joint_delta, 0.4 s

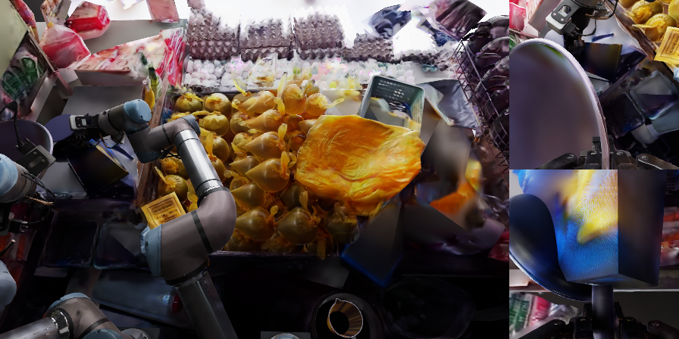R joints 117 -37 47 -147 -32 -36, 630 483 241, -4 93 -35, -100 -4 2, 24. L joints 54 -122 88 -55 -55 -179, 328 369 436, 33 47 -82, -48 -66 -57, 8. Camera 3 -206 1075, 51 6 -86, 3 -100 -5

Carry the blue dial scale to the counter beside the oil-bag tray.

R499481469539502499476 L500500500500500500492
